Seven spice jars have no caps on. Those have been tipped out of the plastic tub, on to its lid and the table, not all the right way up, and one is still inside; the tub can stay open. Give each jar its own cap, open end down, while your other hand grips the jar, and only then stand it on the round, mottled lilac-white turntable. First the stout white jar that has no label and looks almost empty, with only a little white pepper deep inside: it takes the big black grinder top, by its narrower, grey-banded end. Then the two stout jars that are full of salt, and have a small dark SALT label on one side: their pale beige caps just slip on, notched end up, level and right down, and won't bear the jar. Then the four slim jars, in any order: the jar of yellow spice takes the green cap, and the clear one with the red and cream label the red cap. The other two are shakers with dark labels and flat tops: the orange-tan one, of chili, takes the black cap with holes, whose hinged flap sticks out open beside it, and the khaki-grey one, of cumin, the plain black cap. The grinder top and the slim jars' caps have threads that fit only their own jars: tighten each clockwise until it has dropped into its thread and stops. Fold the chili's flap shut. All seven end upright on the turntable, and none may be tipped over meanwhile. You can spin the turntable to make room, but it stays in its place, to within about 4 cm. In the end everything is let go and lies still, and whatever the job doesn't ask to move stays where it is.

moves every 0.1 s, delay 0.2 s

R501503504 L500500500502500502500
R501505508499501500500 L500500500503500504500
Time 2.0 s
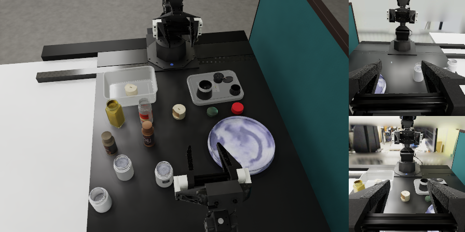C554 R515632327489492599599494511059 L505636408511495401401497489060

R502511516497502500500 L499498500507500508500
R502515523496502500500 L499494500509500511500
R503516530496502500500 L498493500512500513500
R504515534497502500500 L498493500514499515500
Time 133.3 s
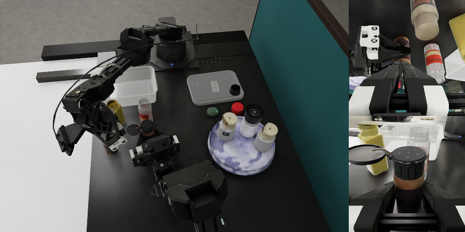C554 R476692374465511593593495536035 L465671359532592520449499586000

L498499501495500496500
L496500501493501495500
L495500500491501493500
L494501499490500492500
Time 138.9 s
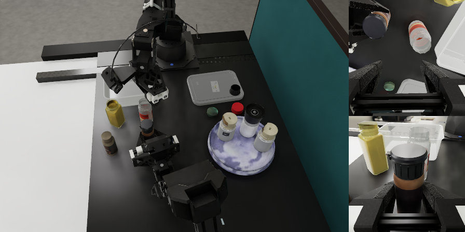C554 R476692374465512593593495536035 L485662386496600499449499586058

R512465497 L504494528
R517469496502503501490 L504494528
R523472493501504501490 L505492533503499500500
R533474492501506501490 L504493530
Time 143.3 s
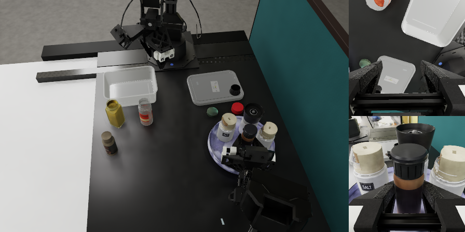C554 R557687367515509599599495486035 L489651413496600500449498586058

R495505501
R495505501
R495505501
R495506500
R495506500
R495506500
R495506500
R495506500
R495506500
R496506500497499501514 L501499500500497500500
R497506500497498501512 L501499501499495499500
R497503500499498500508 L502497500497489500500
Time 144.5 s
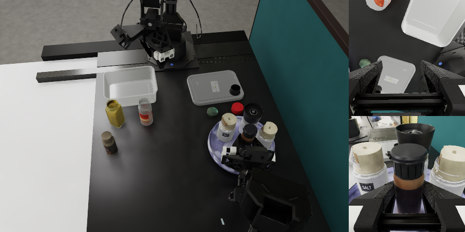C554 R557688367515509598599495485036 L489651413496600500448498586058

R500498500 L503495500496485501500
R501493497 L505493500494481501500
R502488495 L506493499493479501500
R501483486 L507493499493478502500
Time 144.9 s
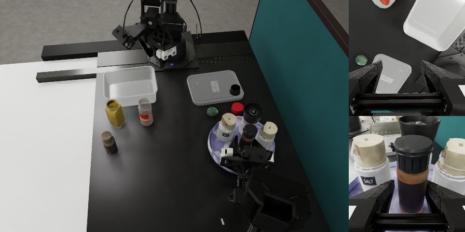C554 R556690367513512598599494488046 L489651414496600497437500578058

R499479477 L507493499493478503500
R498475471501502501500 L508493499493478503500
R498473468500503501500 L507493499493478503500
R498466474498506501513 L506493499494480503500
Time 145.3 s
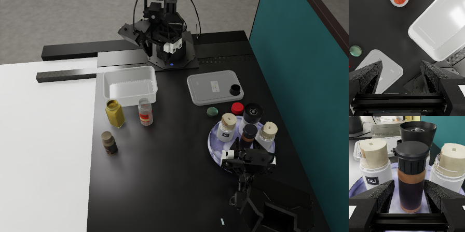C554 R555686362513512598599494488046 L490649415496599488418503558058

R499461481496508501513 L506493499494481503500
R498466488497507502507 L506495499496485503500
R497467497495506503500 L505495499495486503500
R499465504494507503500 L506495499495484503500
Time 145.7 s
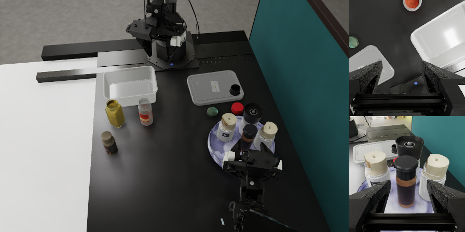C554 R556675354520515597598493481058 L490648416495598481407503537058

R499465507495506502500 L505495499495486503500
R498466518494504503500 L505495499495484504500
R500469526492502503500 L506494498494481505500
R499473534491499504500 L507494499494479505500
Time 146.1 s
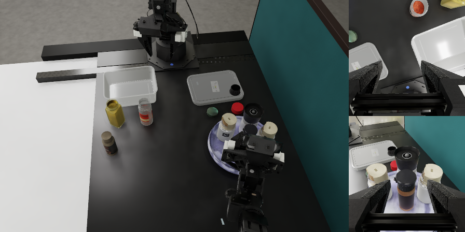C554 R555666354527525593596494474058 L491647416496597475402500520058

R500477538490498505500 L507494499493478506500
R500484541489497504500 L507494499493479506500
R499489543489497504500 L508493498493479506500
R499492544489498504500 L508493498494479507500
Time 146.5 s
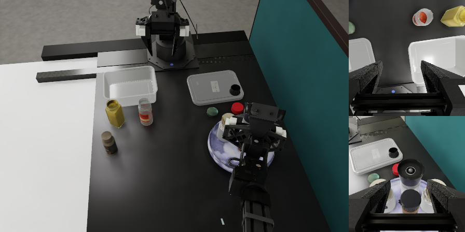C554 R556659365525539589597495475058 L491645417496595468400494494058

R499493545489498503500 L507494498494479507500
R499492544489498502500 L507494498493479507500
R499492544489498502500 L507494499493480507500
R499491543490499503500 L508494498493480508500
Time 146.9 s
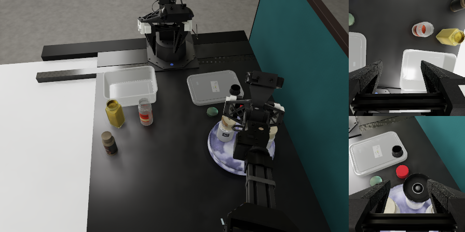C554 R556660379521554581598495478058 L491644416497592460406483469058

R498492543490498503500 L509494498493480508500
R498496541491498503500 L508494498494480508500
R497499540491498503500 L507494498494480509500
R497505538491498502500 L507494498493481509500
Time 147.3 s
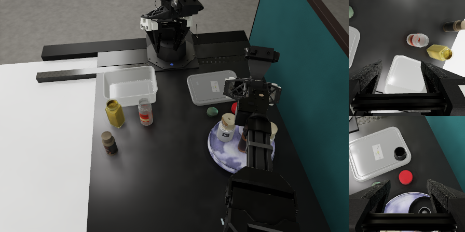C554 R557662393517568572598496481058 L491642416498588452419471449058

R497508536492498502500 L508495498493481509500
R497512532494498501500 L508494498493481509500
R497513528497499501500 L507495498494481510500
R497515522 L508495498494482509500
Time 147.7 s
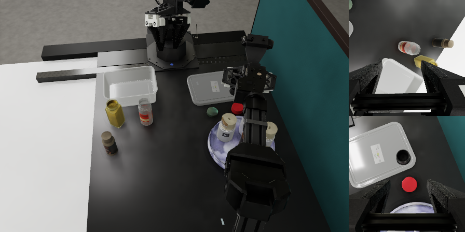C554 R557669404513578561598497483058 L491640415500584445438457435058

R496512517502499500500 L508496498494484508500
R497508513 L507497498495488506500
R497498510504499499500 L507497498495487507500
R497492509504499499500 L507495498494484509500
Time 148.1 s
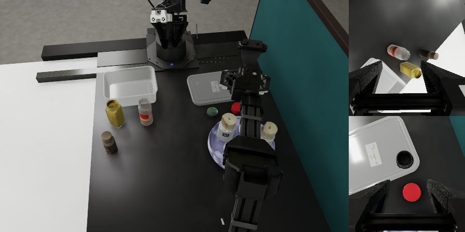C554 R557681410512581557599497484058 L491638414502580440458446427058

R497489508504499499500 L508495498493483511500
R497489507504499499500 L508495498493483511500
R497488507504499499500 L508496497494483511500
R497489507504499499500 L507495498494484511500
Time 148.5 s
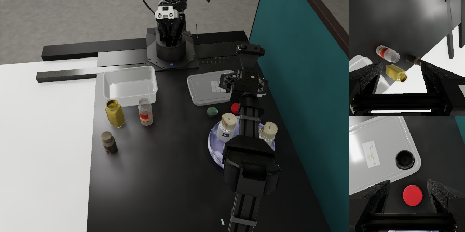C554 R557685411512582557599497484058 L492635412504575434480436426058

R497491507504499500500 L507497498495488509500
R497489508505499499500 L507498498496490507500
R497490507504500499500 L505499498498494503500
R497491507504500499500 L504500498499497501500
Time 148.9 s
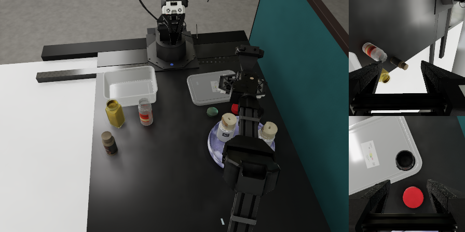C554 R557687412512581557599497484058 L493633411506571430502430429058

R497490506504500500500 L503501498
R497489506504500500500 L502502498
R497491506503500500500 L503502499
R497490505503499500500 L503502499
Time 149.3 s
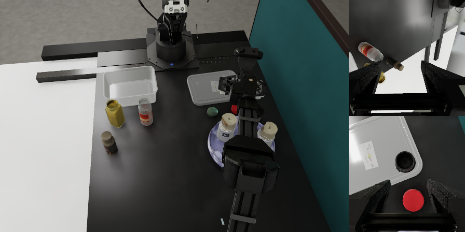C554 R557689413512581557599496484058 L493632411507570429507429430058

R497487505504499500500 L503501499
R498482505504500500500 L502501499
R498483505504500499500
R498483504504500499500
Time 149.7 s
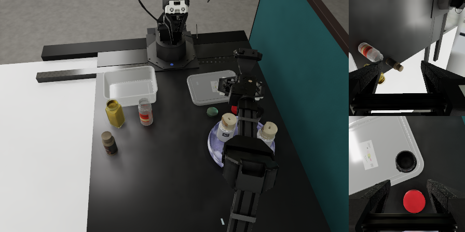C554 R557691413511581557599497485058 L493632411507570429507428430058

R498483504504500499500
R497484504503500500500
R498485503
R499486502
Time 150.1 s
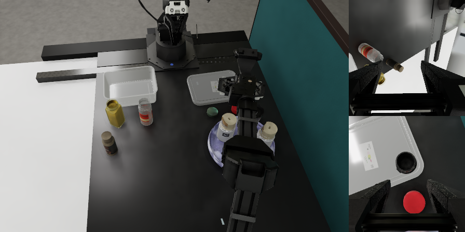C554 R556690413512581558599496485058 L494633411507570429507429430058

R500488502
R501493501
R501496501
hold
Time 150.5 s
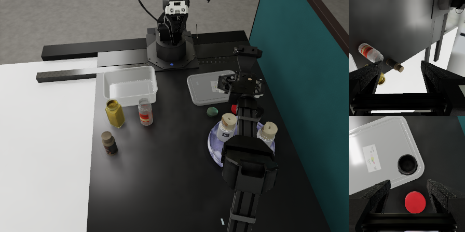C554 R556688414512580559599497485058 L494633411507570429507429430058

hold
hold
hold
R501504502
